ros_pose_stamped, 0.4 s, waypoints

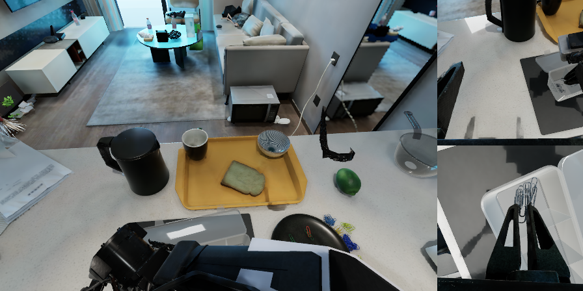R 237 184 86, 16 41 -90, 97 -23 6, 7. L 148 322 285, 96 -7 -26, -10 -99 -8, 101. Camera 170 37 573, 68 -1 -74, 0 -100 0
right_pose: {position: {x: 0.2374, y: 0.1841, z: 0.0862}, orientation: {x: -0.761, y: -0.608, z: -0.197, w: 0.115}}
right_gripper: {position: 0.0068}
left_pose: {position: {x: 0.1480, y: 0.3219, z: 0.2846}, orientation: {x: -0.793, y: 0.062, z: -0.606, w: 0.000}}
left_gripper: {position: 0.1010}

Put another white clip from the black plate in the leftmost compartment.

right_pose: {position: {x: 0.2376, y: 0.1842, z: 0.0582}, orientation: {x: -0.762, y: -0.608, z: -0.195, w: 0.113}}
right_gripper: {position: 0.0192}
left_pose: {position: {x: 0.1479, y: 0.3216, z: 0.2816}, orientation: {x: -0.792, y: 0.063, z: -0.607, w: -0.001}}
